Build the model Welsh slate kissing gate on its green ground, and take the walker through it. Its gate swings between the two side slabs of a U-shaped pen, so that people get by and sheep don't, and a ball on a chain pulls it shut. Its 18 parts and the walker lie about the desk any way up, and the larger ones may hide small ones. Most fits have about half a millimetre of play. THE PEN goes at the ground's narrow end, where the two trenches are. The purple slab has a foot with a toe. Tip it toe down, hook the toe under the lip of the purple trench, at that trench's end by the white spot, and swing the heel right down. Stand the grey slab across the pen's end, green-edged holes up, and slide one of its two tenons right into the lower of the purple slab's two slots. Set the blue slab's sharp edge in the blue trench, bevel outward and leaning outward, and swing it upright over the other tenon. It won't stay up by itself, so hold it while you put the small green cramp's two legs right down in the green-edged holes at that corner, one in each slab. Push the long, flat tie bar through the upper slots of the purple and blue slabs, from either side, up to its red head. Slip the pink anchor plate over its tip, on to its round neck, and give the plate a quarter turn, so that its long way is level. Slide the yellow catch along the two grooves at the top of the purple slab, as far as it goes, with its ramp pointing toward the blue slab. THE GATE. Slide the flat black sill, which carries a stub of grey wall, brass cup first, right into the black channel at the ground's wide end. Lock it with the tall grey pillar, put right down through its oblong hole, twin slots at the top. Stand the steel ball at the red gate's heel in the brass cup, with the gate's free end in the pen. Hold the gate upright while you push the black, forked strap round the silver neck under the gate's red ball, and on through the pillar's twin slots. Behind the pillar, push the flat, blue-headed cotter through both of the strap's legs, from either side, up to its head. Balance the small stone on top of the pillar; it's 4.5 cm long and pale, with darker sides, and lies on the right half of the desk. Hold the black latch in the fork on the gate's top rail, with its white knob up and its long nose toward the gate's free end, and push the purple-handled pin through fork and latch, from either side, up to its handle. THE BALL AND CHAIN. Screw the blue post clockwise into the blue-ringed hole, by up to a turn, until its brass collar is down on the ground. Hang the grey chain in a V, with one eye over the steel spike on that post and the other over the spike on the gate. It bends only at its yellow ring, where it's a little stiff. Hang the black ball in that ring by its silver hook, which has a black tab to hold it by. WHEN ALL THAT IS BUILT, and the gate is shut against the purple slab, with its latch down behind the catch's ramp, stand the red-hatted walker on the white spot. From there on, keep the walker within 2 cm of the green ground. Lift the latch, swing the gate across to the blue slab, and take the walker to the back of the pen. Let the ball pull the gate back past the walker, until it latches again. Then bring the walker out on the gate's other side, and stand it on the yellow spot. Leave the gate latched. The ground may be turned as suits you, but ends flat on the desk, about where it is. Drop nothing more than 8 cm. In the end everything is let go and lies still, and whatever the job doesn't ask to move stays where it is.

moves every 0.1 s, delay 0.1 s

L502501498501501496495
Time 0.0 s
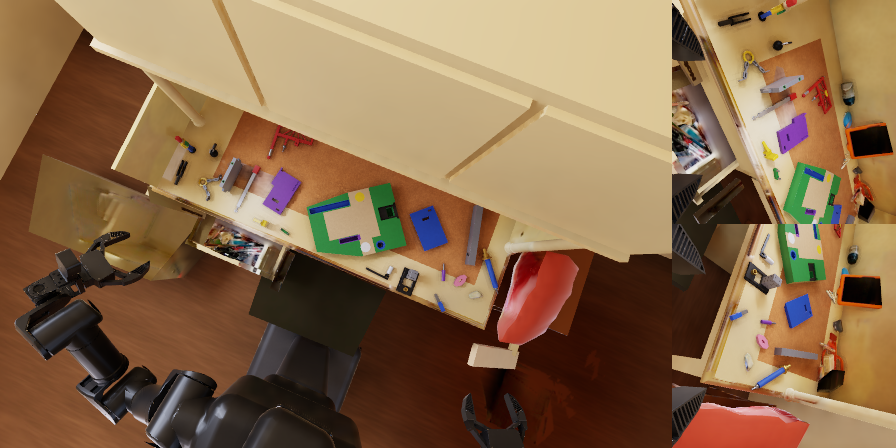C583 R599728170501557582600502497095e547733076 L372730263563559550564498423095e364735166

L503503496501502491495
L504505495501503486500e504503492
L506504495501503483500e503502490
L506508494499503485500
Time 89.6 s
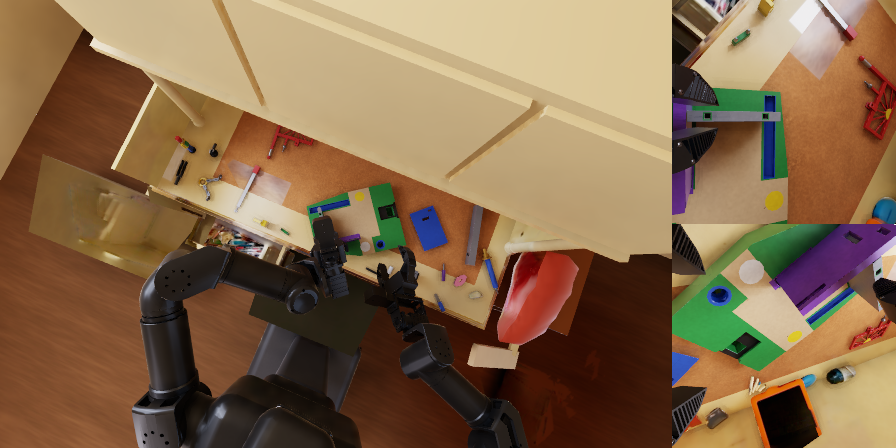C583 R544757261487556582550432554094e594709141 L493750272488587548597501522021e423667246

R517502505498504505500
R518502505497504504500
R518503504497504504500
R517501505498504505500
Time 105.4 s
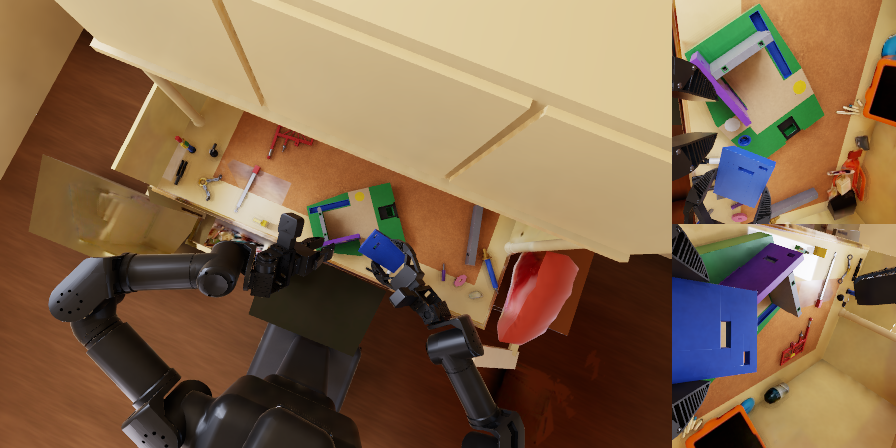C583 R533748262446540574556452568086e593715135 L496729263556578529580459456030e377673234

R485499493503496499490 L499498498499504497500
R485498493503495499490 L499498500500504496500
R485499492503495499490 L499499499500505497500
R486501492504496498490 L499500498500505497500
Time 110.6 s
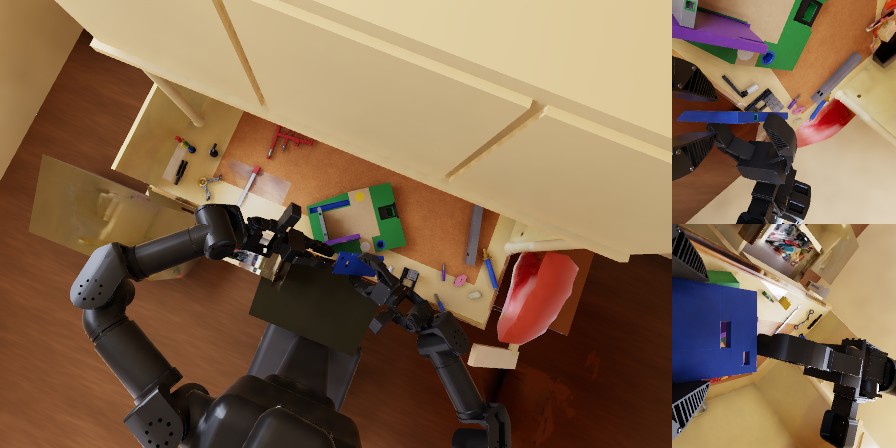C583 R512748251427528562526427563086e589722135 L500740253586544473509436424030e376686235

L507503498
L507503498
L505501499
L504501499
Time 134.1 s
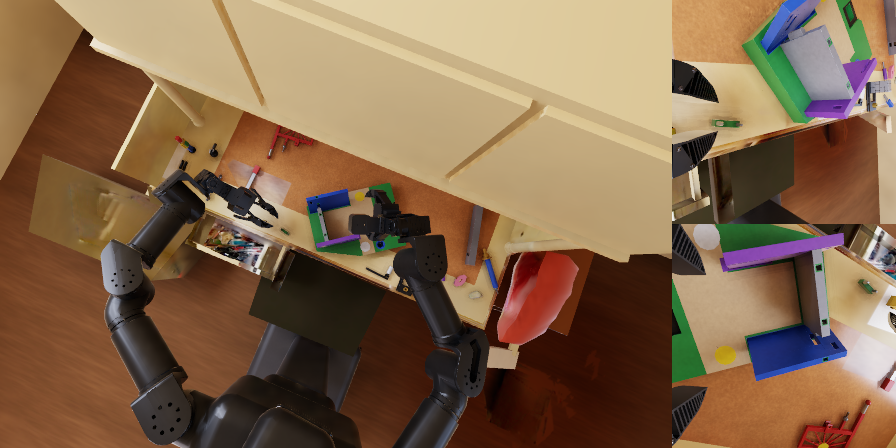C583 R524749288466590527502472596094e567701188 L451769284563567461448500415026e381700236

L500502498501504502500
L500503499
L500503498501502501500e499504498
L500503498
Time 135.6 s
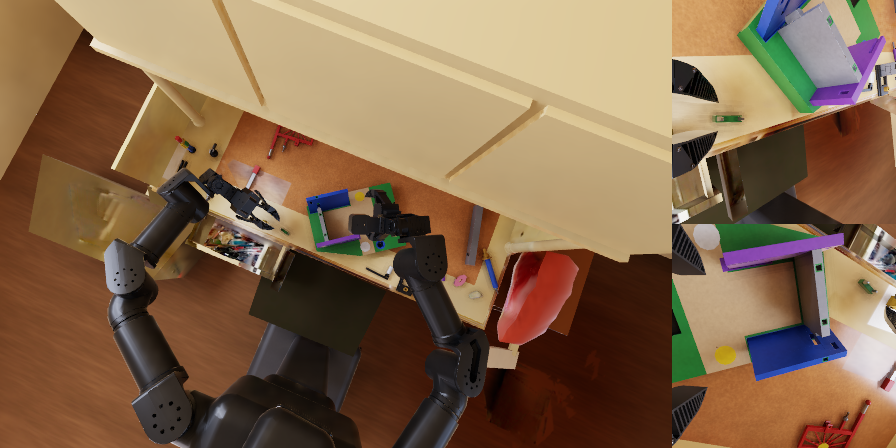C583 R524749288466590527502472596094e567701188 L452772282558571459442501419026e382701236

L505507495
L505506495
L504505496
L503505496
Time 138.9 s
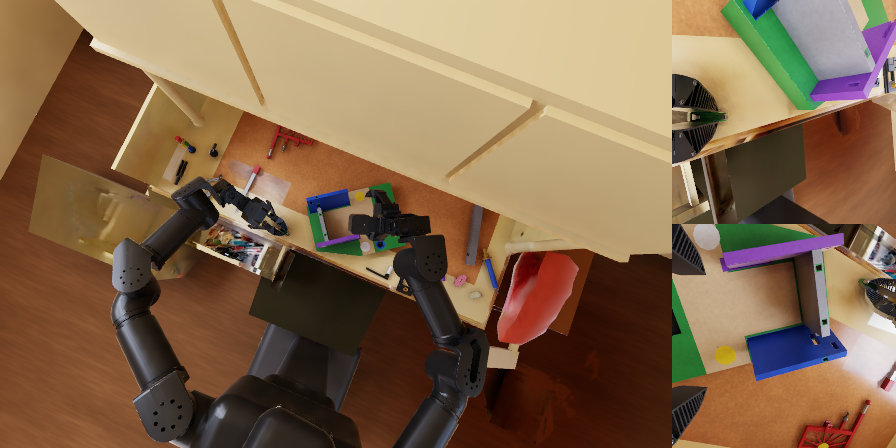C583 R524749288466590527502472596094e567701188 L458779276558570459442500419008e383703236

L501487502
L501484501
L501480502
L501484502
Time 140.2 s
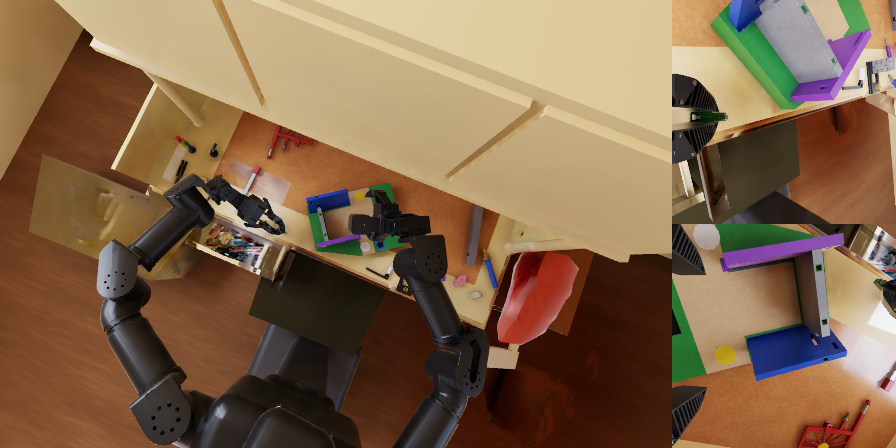C583 R524749288466590527502472596094e567701188 L458769276558570459442500419009e379698235

hold
hold
hold
R499500498497502503460 L502499498503501497492
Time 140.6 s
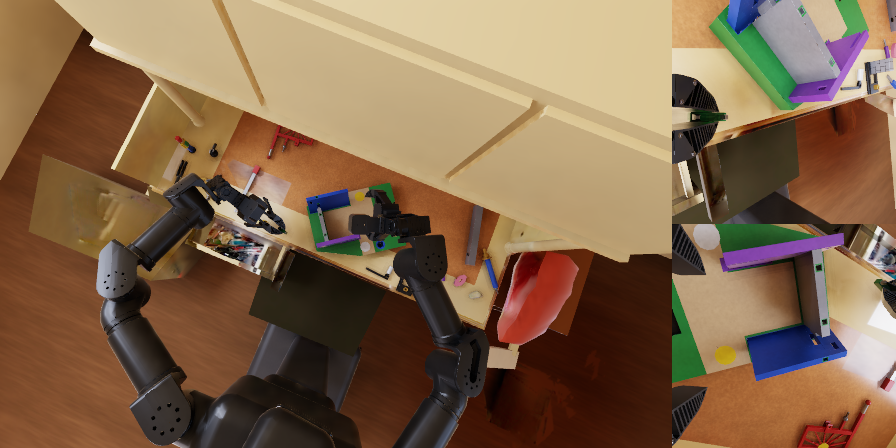C583 R524749288466590527502472596094e567701188 L458769277558570459442501419009e379698234

R499500495495504506460 L504498497506503494492
R498499494493506510460 L506498492509505491492
R497501492491507513460 L508497490511506489492
R499501496494505509469 L504499492506503494492
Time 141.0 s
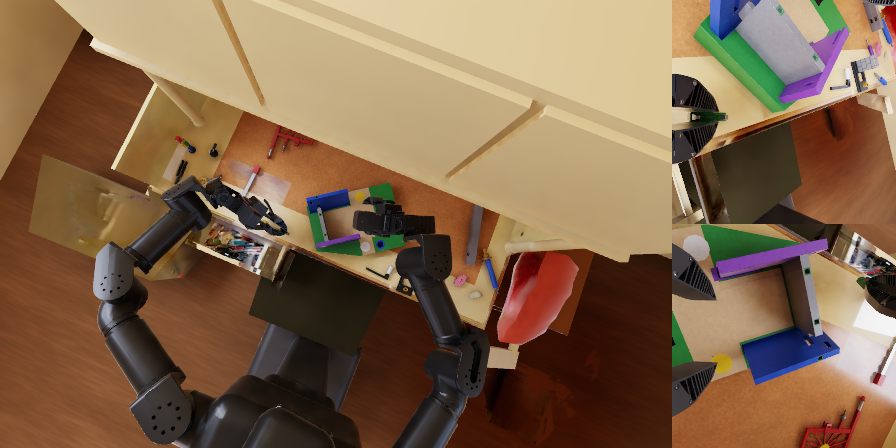C583 R523749286458588523511480597053e567701188 L460767275564568464439516423009e377699233

R498501495495504507479 L505498492505502495492
R497501493494505508490 L508496491507504493492
R498501492494505509500 L509496489508505492492
R499501494496503506500 L505499493505503495492
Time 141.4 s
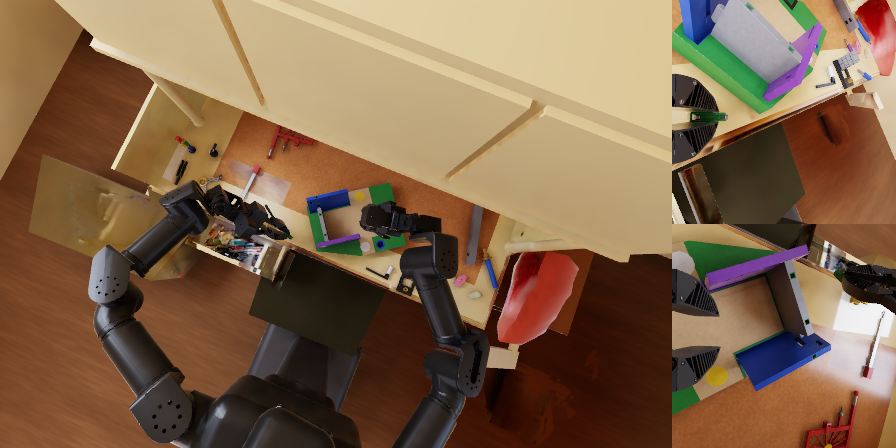C583 R523749284449584519519490598028e567703187 L463765272569565467437530428009e374699231

R500501494497503505500 L505498492504502496492
R498501493496503507500 L508497491505502495492
R498501492495504508500 L509496488506503494492
R498501491494504507500 L509496489506504494492
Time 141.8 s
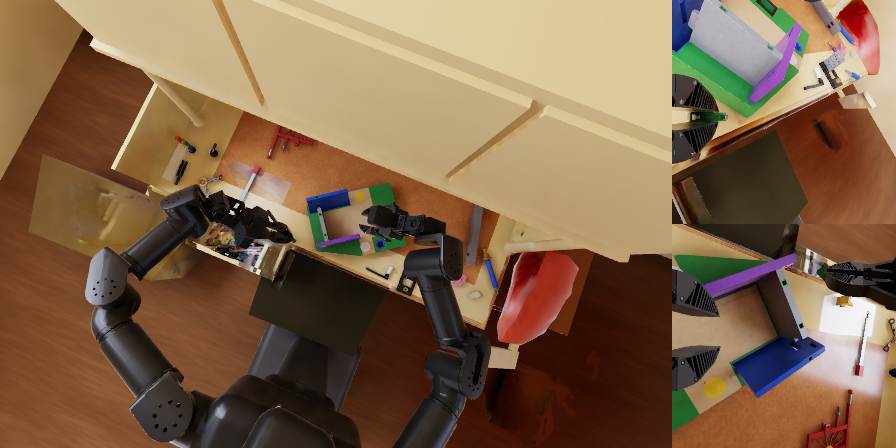C583 R522748281443580517525497597028e568705186 L466763269572562470438541433009e372699230

R499501494497502504500 L505497492503503496492
R498500495498502504500 L506497493503502497492
R498501492496503506500 L508497491505502496492
R499501491495504507500 L509495488505503495492e496505495
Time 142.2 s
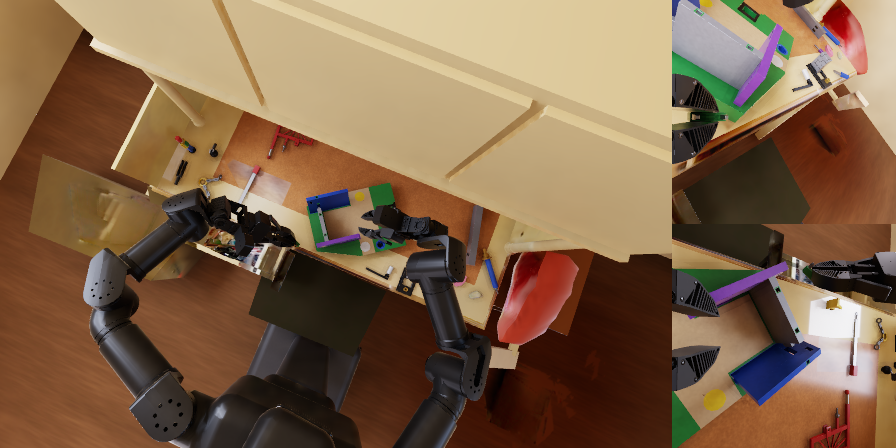C583 R522748279437577515529504596028e569706184 L469761266575560472438549439009e371699229

R498501491496503506500 L509496488505503495492e496505495
R498500492497503505500 L509496490504502495492
R498500492496503506500 L508496489504503495492
R498500491496503506500 L508495489505503495492
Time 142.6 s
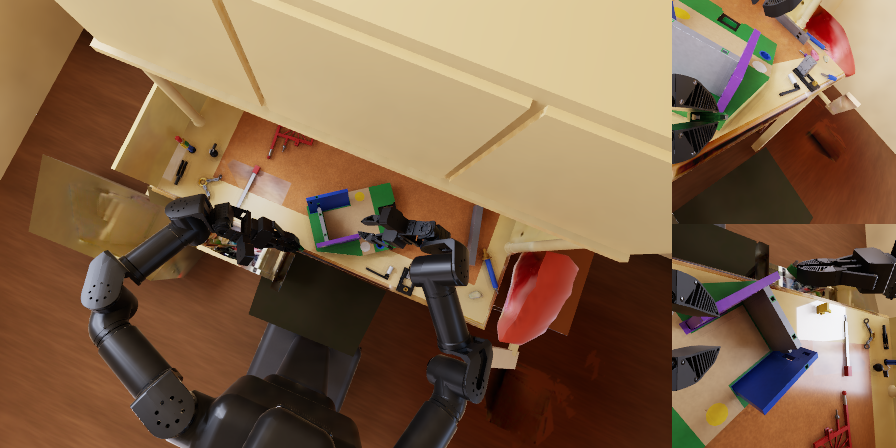C583 R521748275432572514533513594028e571709182 L473759263578556473440558445009e370700227

R498501491496503506500 L509496489504502495492
R498501491496503506500 L509495489504502495492
R499501491496503505500 L509496488505503496492
R499500494498502504500 L506497491503502497492
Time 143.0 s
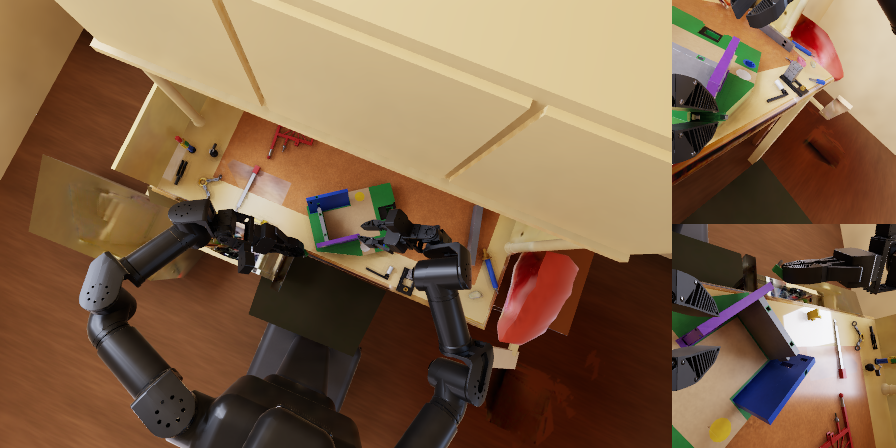C583 R521748272427567513535521591028e572711180 L477757259581552475443566451009e369700227

R498500494498502504500 L506496491503502496492
R498501491497503505500 L508496491504502496492
R499501490496503506500 L509495489504503496492
R499500490496503506500 L509496489505503495492
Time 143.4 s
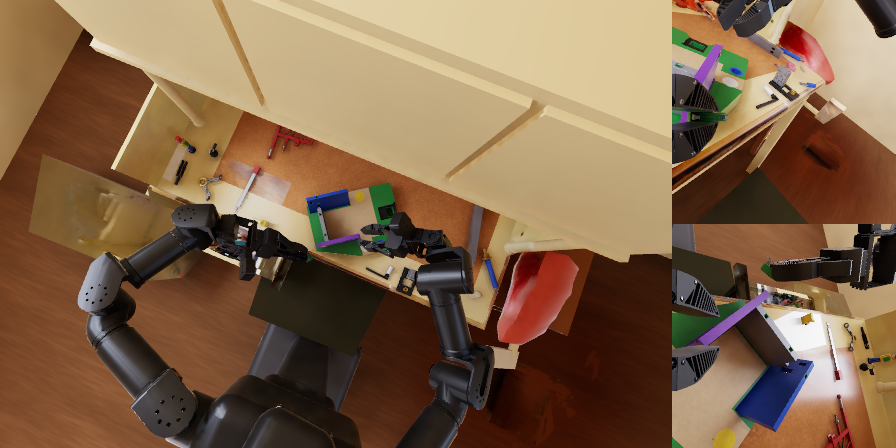C583 R520748269423562513537527589028e574713177 L480755255583549475445572457009e369700226

R498500490496503505500 L509496488505503495492
R498500493497502504500 L507497491503502497492
R499500493498502504500 L507496492503502497492
R499501490497503505500 L508496491504502496492
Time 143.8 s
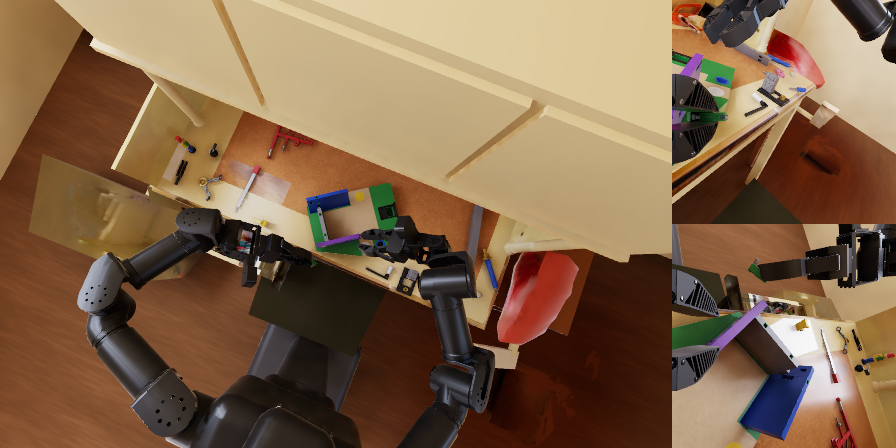C583 R520748265419558513538534586028e575715174 L483753252585546475448578464009e369700226

R499501489496503506500 L509495489504502495492
R498500489496503506500 L509495489505503495492
R498500489496503506500 L509496489505503495492
R499501493498502504500 L506497492503502497492e500506498
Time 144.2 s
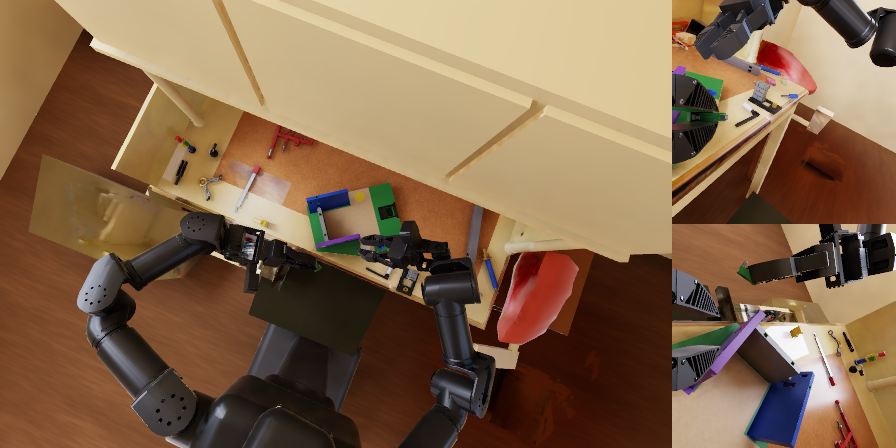C583 R519747261416552514539541582028e576718171 L487751248588541476453583472009e369700226

R499501493497502504500 L506497491503502497492
R498500489496503505500 L509496490504502495492
R499501488496503506500 L510496488505503494492
R499500487496503507500 L510496489505503495492
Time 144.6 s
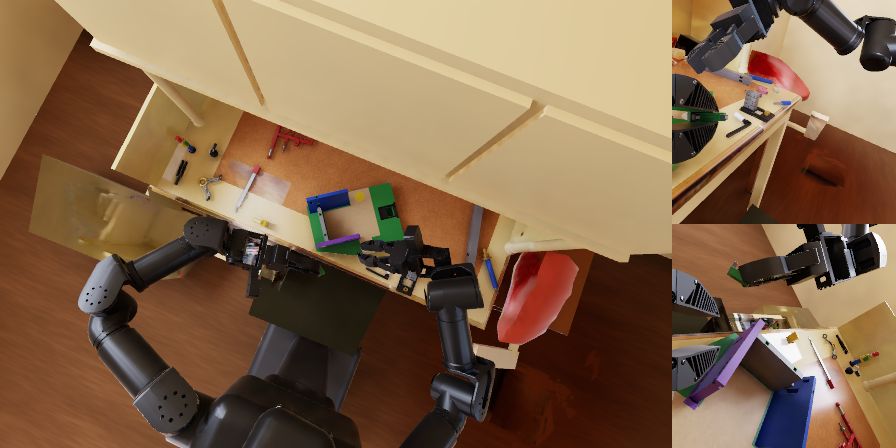C583 R519747258413547515539548579028e577721167 L490749245589537476457588478009e368702225

R499500490496503506500 L509496490504502496492
R499500488496504506500 L509495490505503495492
R498500486495504507500 L509495489506504494492
R499501485495504507500 L510494488506504493492
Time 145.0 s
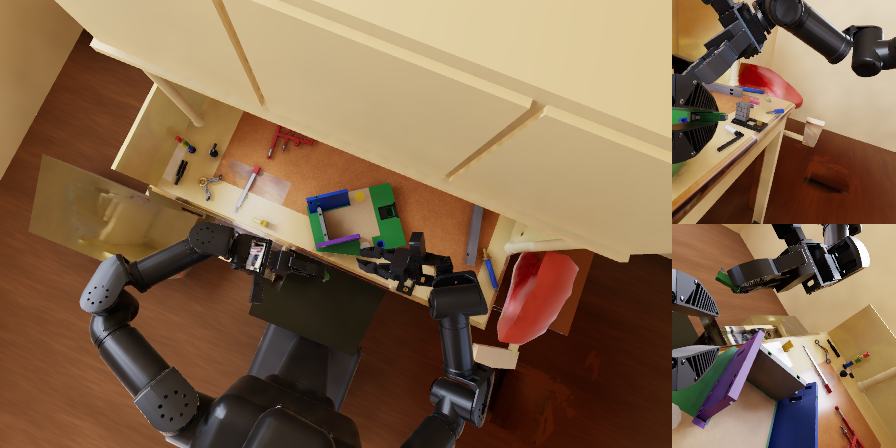C583 R518747253410539517538556574028e577725162 L493747242591533475463592487009e369703226

R499501487495504507500 L509495489506503493492
R499500486495504508500 L508496490506503494492
R499500486495504508500 L508496490506504494492
R500501485495505508500 L508496491506504493492
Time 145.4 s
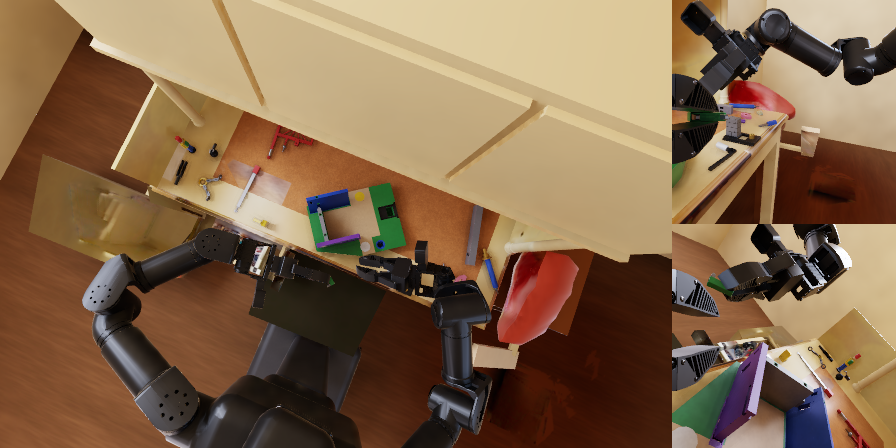C583 R518747247407531520536565567028e577729156 L497744238593527474472596498009e370704226

R500501487495504507500 L506497492505503494492
R500501487495504507500 L505498493505503494492
R499499487495504508500 L505498493506503494492
R498500485494505508500 L505498494506503494492
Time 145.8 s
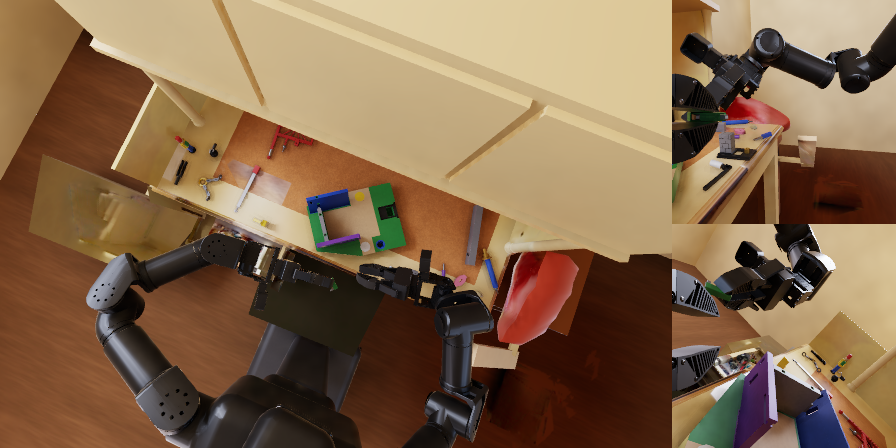C583 R518746242405522523532573560028e576734150 L499743235594521471481598508009e371705227

R498500489496504507500 L504498495505503495492
R499500488496504508500 L503499496503502496492
R498499487494504509500 L503499497503501497492e502507498
R498500486493505509500 L503500497503501497492
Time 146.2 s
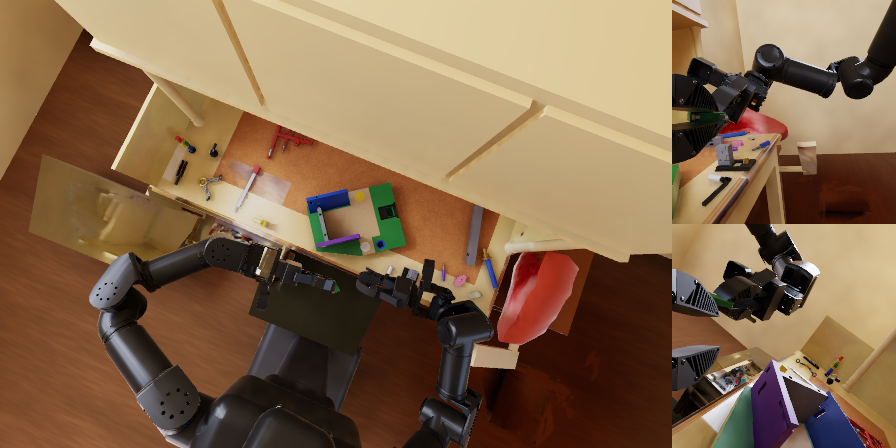C583 R517746237405514528527581552028e573738144 L501742234594516470488598516009e372706227

R499500491496504506500e502502485 L502499497501501498492
R499500491496504507500e505500483 L501500498
R501503490494504507500
R500504489494504508500
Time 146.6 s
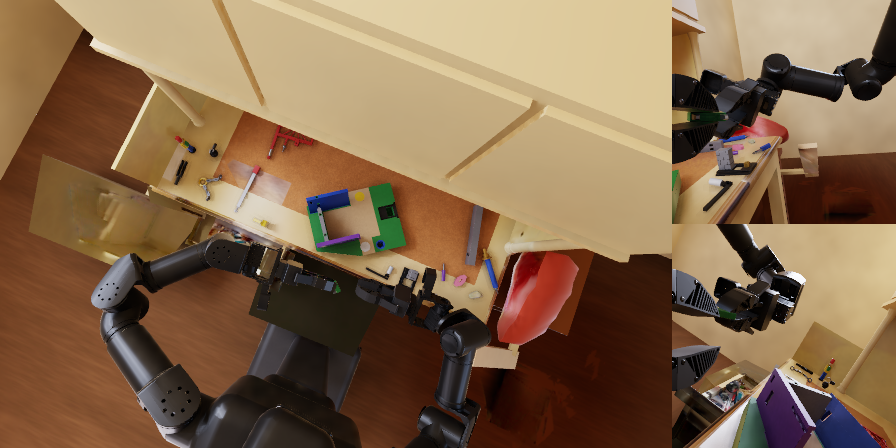C583 R517745233406506533521587545028e572741137 L501742233594515469490598518009e372708226

R500501493496504506500
R499501493496504507500e501500484
R498499492495504508500e503498482
R499505491493504507500
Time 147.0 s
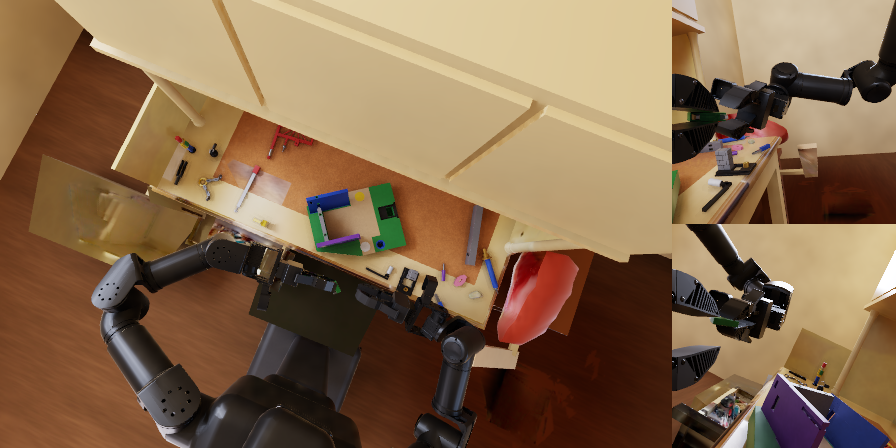C583 R517745229408498538514591539028e570743131 L501742233594515469490598518009e372708226

R499503494495504507500
R499501495495504507500
R498500495495504508500e500499484
R499501495495504508500e501498483
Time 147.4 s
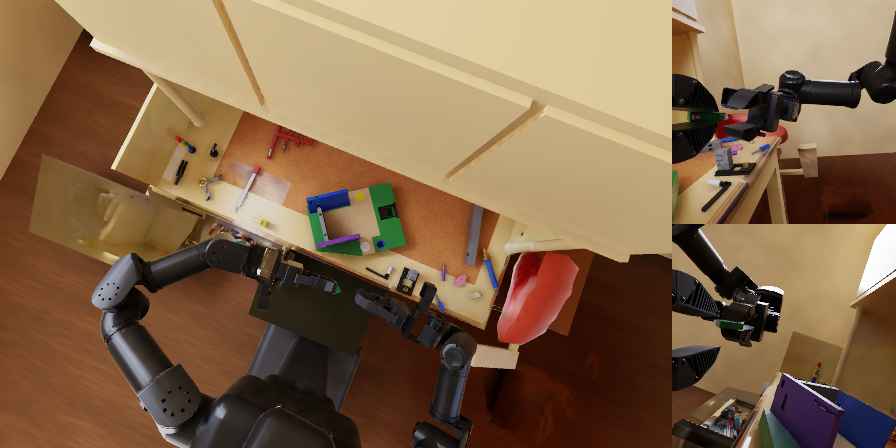C583 R516745227410492544506595531028e569744126 L501742233594515469490598518009e372708226

R498504494494504506500
R498502497497502504500
R498500498498502504500
R497499499496504506500
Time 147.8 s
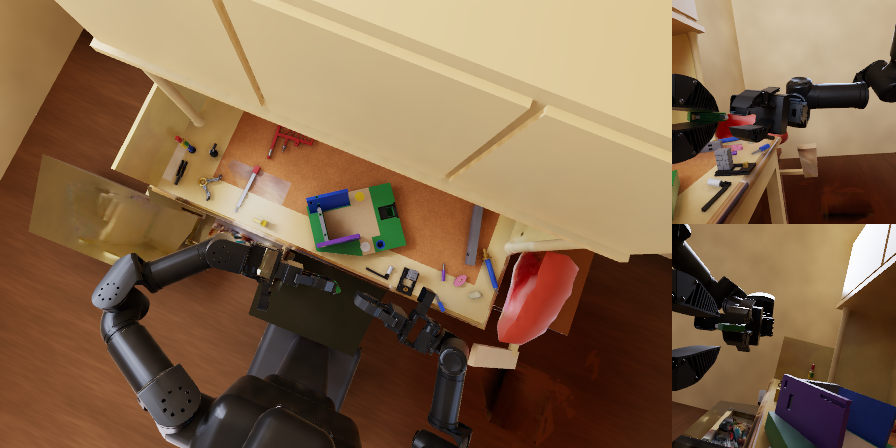C583 R516745225413488548500597525028e568744121 L501742233594515469490598518009e372708226

R496501498495504507500
R497501498496503506500
R498500499498502504500
R498499500
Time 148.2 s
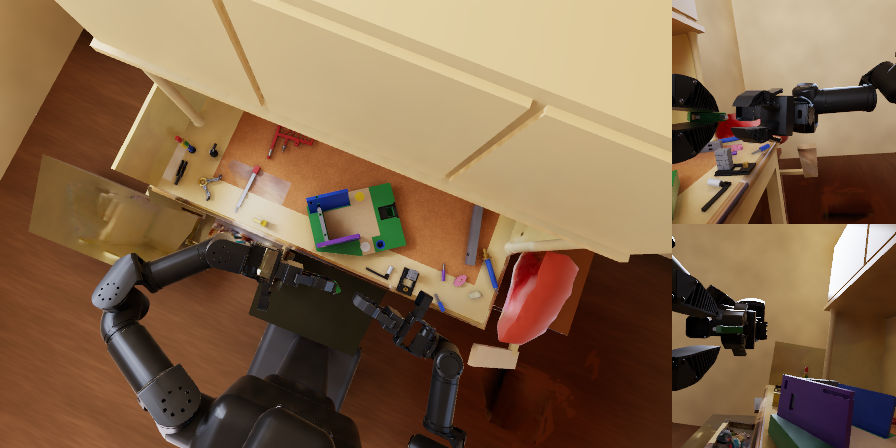C583 R515745225417484553494598520028e565745118 L501742233594515469490598518009e372708226

R498499501
R497499501499501501500
R497499502
R496499501
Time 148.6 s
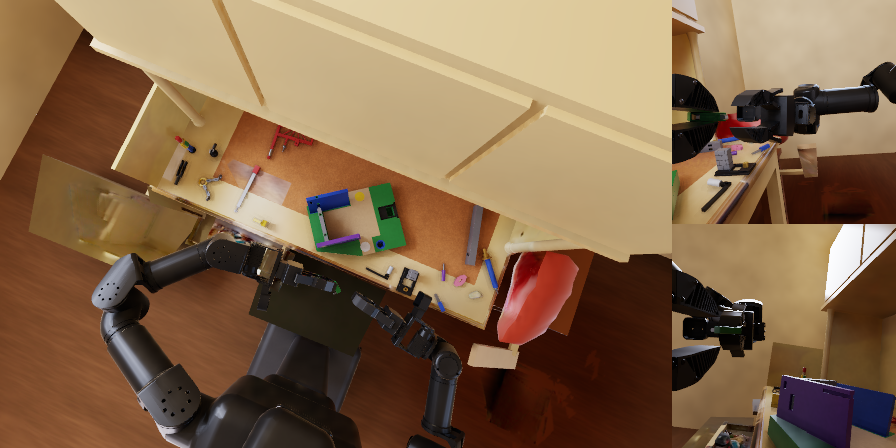C583 R514745225417483554493598519028e565746117 L501742233594515469490598518009e372708226

R497499501500500502500
R497499501
R497500501499501501500
R497500501
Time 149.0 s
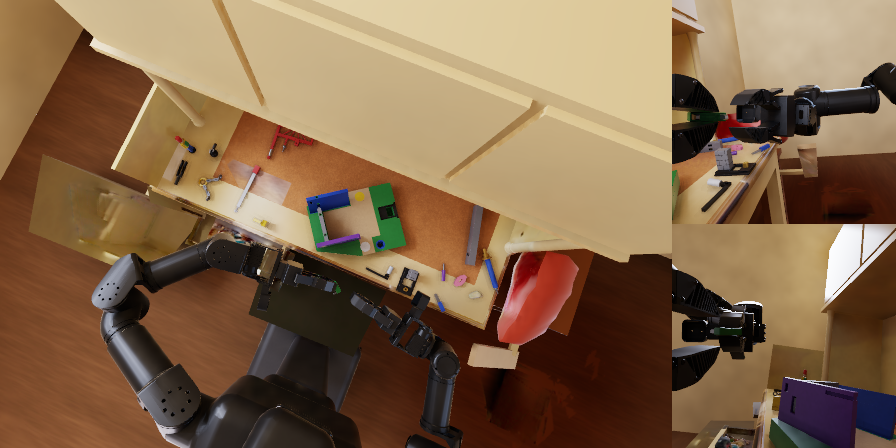C583 R513744226418483554491598519028e564746117 L501742233594515469490598518009e372708226

R497499500
hold
hold
hold
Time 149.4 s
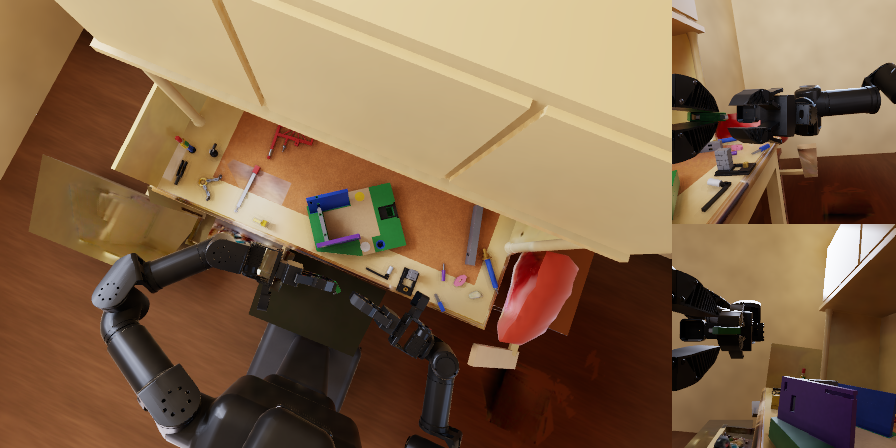C583 R512744226418483555491598518028e563747117 L501742233594515469490598518009e372708226

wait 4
R496499502500500501500
R492499505
R491498505
R493497505500500500500
R494497505
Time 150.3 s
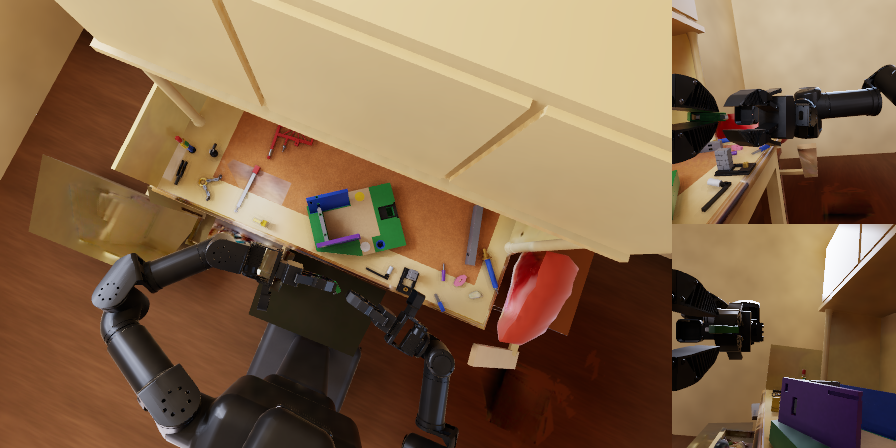C583 R509744227418482555490598517028e562748118 L501742233594515469490598518009e372708226

R494497504500499501500
R494497504
R496499504
R497500504
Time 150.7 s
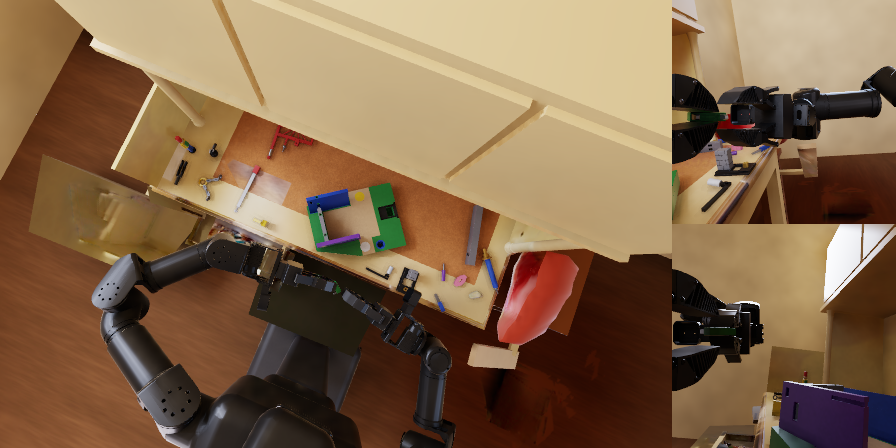C583 R507743229418481554489598517028e561748119 L501742233594515469490598518009e372708226

R497500504
R497500503
R498499503
R498499503
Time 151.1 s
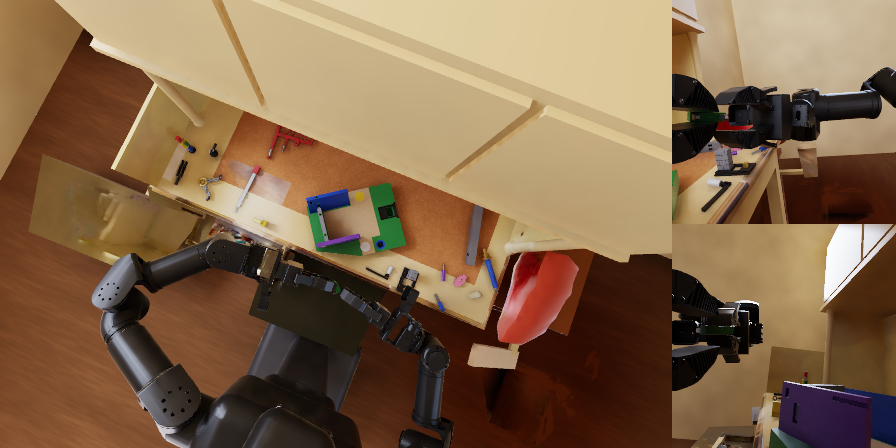C583 R505743230418481554489598517028e560749120 L501742233594515469490598518009e372708226

R498499503
R498499502
R499499502
R498499502
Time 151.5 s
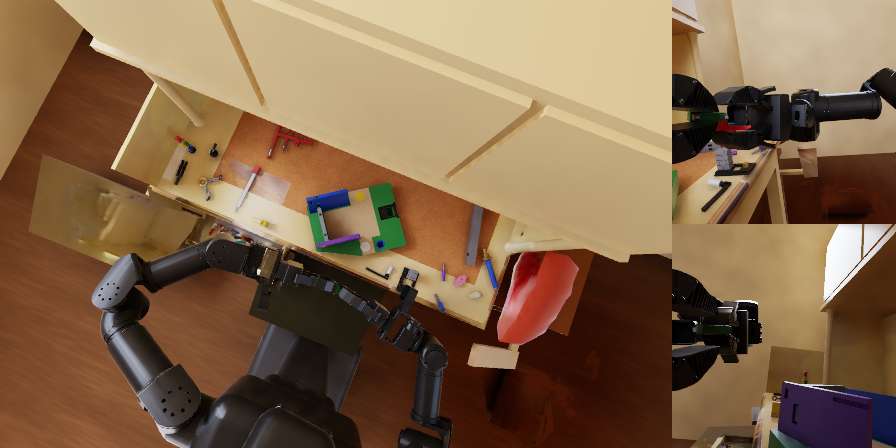C583 R504743230418481554489598517028e559749121 L501742233594515469490598518009e372708226

R498498502
R498498502
R498498502
R498498502
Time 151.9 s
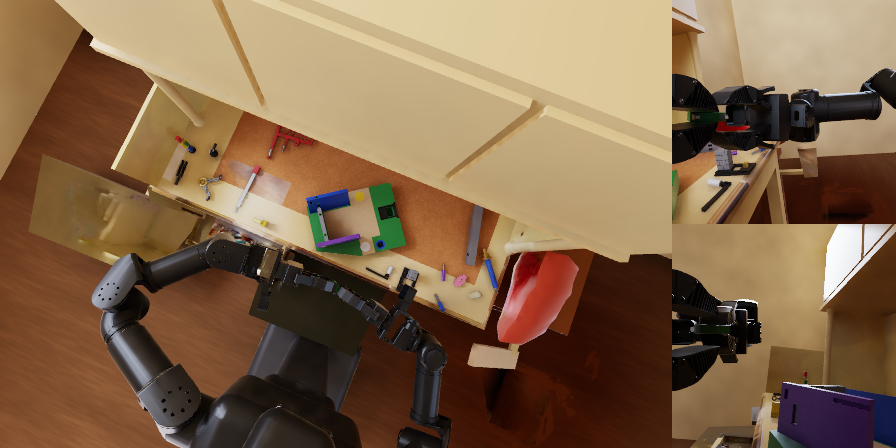C583 R503743231418482554489598517028e559750121 L501742233594515469490598518009e372708226

R498498502
R498499502
R498499502
R499499502
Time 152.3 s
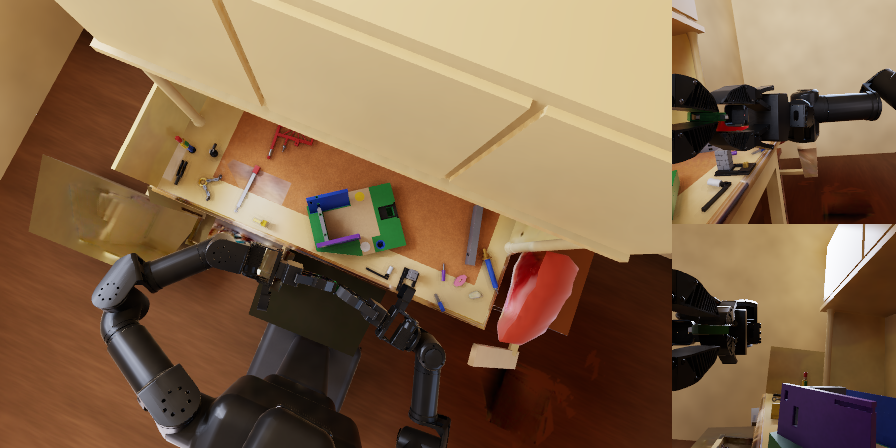C583 R502743231418481554489598517028e559750122 L501742233594515469490598518009e372708226

R500499502499500499472
R500499501499500500472
R501499500500500500481
R499500500501499500492
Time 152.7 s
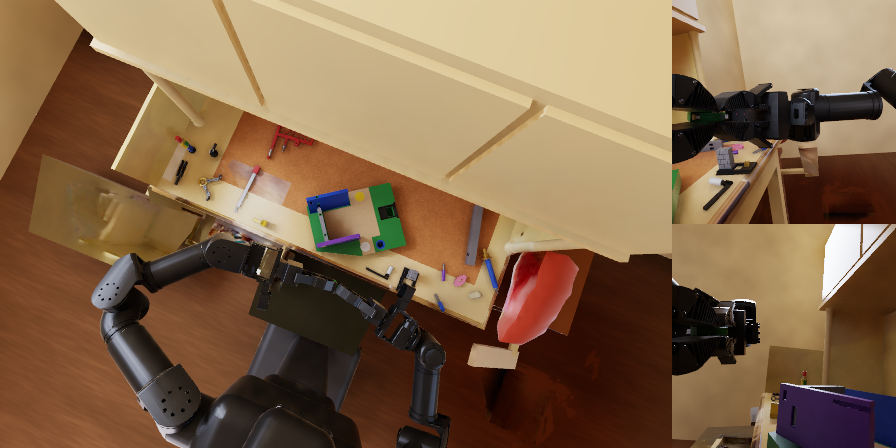C583 R502742232418482555489598516009e559750122 L501742233594515469490598518008e372708226

R499500500501499500492
R499500500500500500492
hold
hold
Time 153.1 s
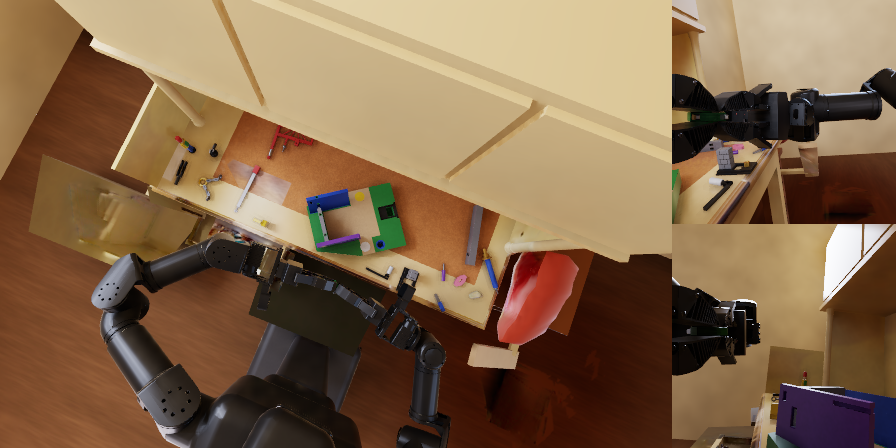C583 R502742232418482554489598517009e559750122 L501742233594515469490598518008e372708226

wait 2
L500500499500501500514
L500500499500501500513
L500500499500500499511
L501498498
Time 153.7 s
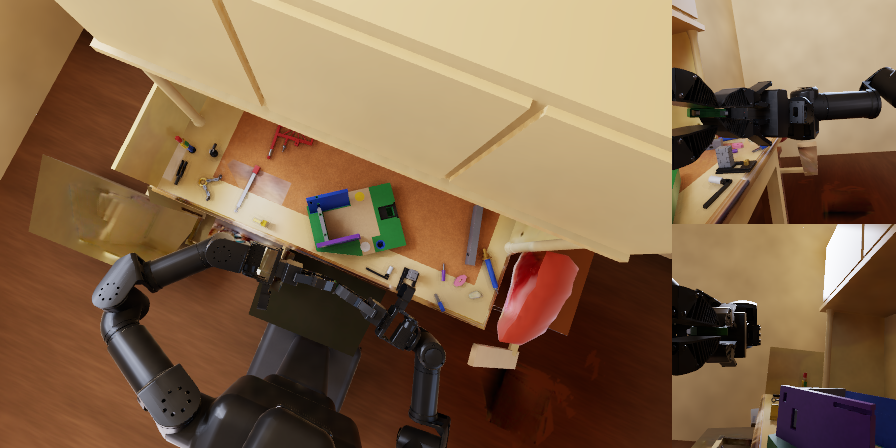C583 R502742232418481554489598517009e559750122 L501742233594516469490598518018e372708227

L501498498
R500502500 L501498498
R500502500 L500498498
R500502500 L496497500
R500502500 L493497501
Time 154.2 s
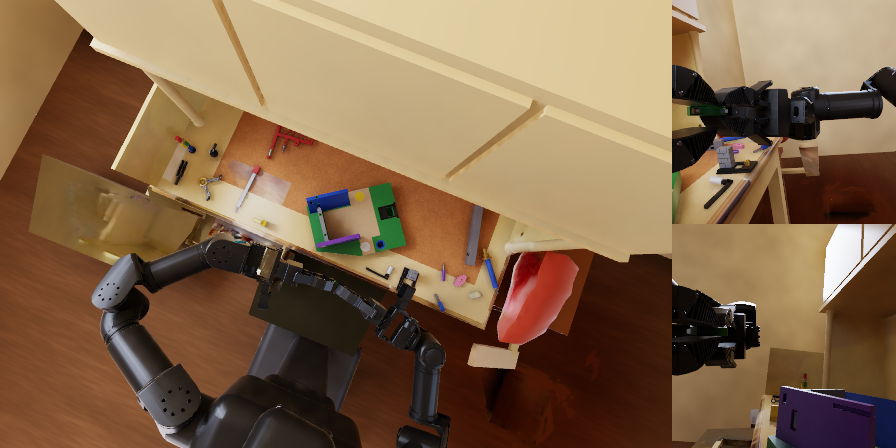C583 R502742232418481554489598517009e559750122 L501742233594514469491598518020e372708226

L490500506
L493500506
L494500506
L493500506
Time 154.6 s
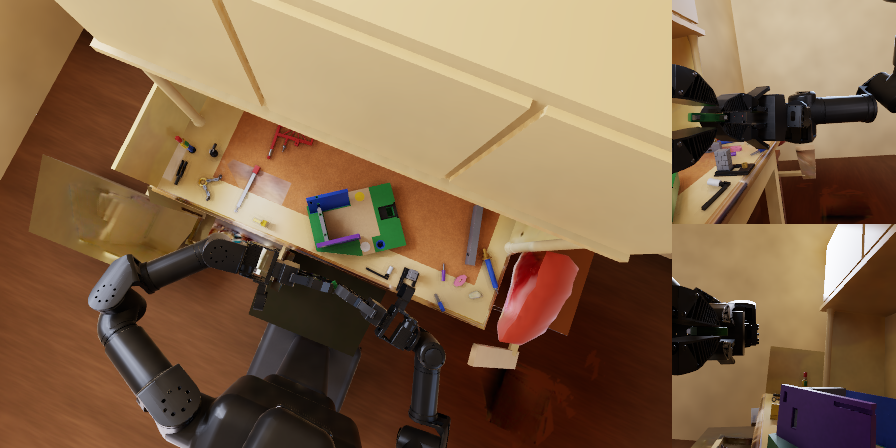C583 R502742232418482554489598517008e559750122 L499741233594514468491598517020e371707226

L492500507
L492500507
L493500506
L494500506
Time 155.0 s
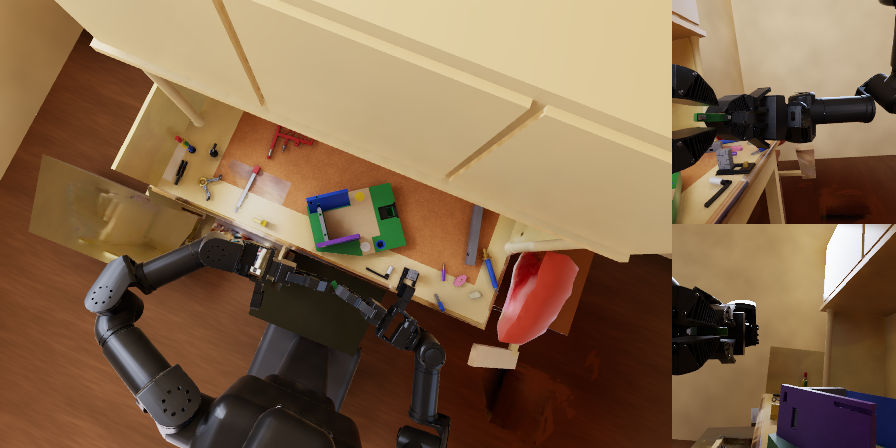C583 R502742232418482554489598517008e559750122 L496741234594514468491598517020e370706225

L494500506
L494500506
L495500505
L496500505
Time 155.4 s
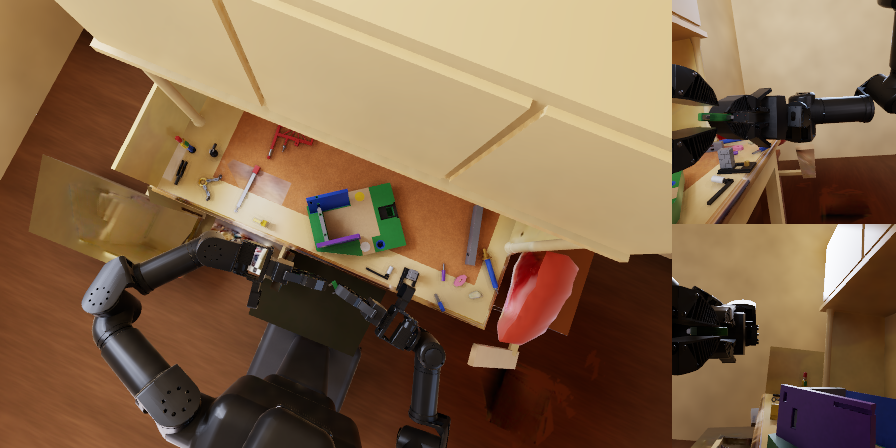C583 R502742232418482554489598517008e559750122 L494741234594514468491598517020e369705224

L496500505
L496500505
L495500505
L495500505
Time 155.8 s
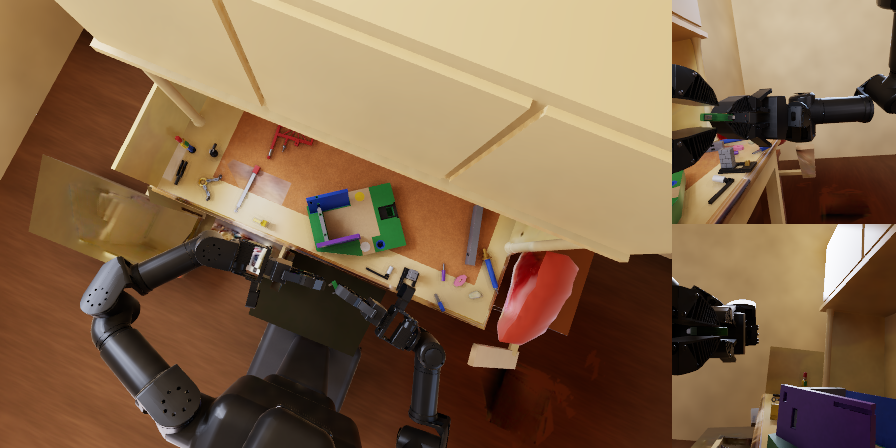C583 R502742232418482554489598517008e559750122 L493740234594514468491598517020e368704224

L495500505
L496501506
L495501506
L495500505
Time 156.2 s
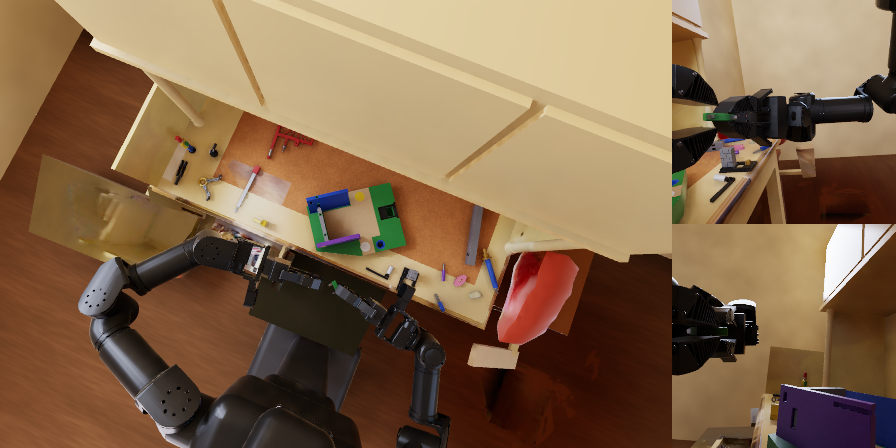C583 R502742232418482554489598517009e559750122 L492740235594514468491598517020e368704224

L495500505
L497500505
L498500504
L498500504
